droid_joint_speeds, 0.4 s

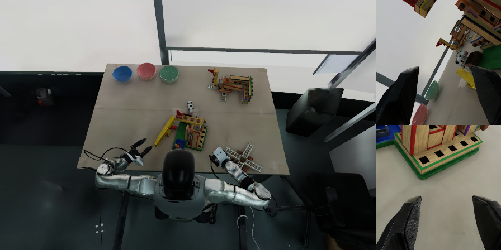R joints 24 -82 6 -37 51 6 2, 234 -165 74, 70 47 -54, 64 -75 18, 52. L joints -23 96 -63 8 18 -63 60, 233 185 161, 65 -74 16, -30 -44 -84, 53. Camera -180 -18 1139, 48 0 -88, 4 -100 2

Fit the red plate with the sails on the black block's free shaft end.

[-0.66, -0.30, 0.19, 0.30, 0.03, 0.37, 0.74, 0.35, 0.00, 0.00, 0.00, 0.00, 0.00, 0.00, 0.00, 0.35]
